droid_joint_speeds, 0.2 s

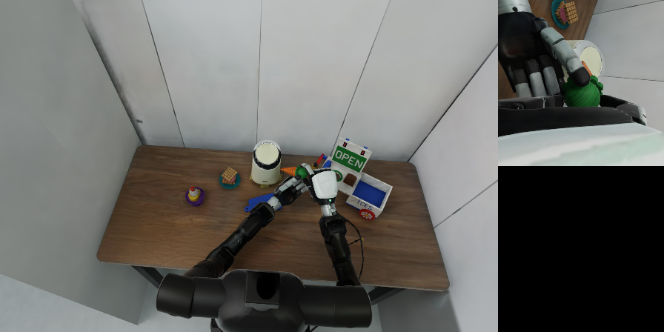R joints -14 -17 9 -27 -67 6 6, 471 -143 248, 65 53 -54, 47 28 84, 45, tips -43 122 171, -42 192 164, -32 123 100, -54 126 97, -74 129 93. L joints -31 -5 -30 18 -73 6 -1, 473 -134 244, 8 -36 93, 82 -51 -27, 46, tips 12 120 181, 13 189 175, 16 127 110, 35 129 106, 53 131 102. Camera -137 25 1165, 57 4 -82, 6 -100 0

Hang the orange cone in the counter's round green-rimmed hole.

[0.00, 0.01, 0.00, -0.01, -0.03, 0.01, 0.02, 1.00, 0.001, 0.013, -0.002, 0.001, -0.008, 0.000, 0.000, 0.000, 0.000, 0.000, 0.000, 0.000, 0.000, 0.000, 0.000, 0.01, 0.00, 0.00, 0.00, -0.01, 0.00, 0.00, 1.00, 0.000, 0.000, 0.000, 0.000, 0.000, 0.000, 0.000, 0.000, 0.000, 0.000, 0.000, 0.000, 0.000, 0.000, 0.000]
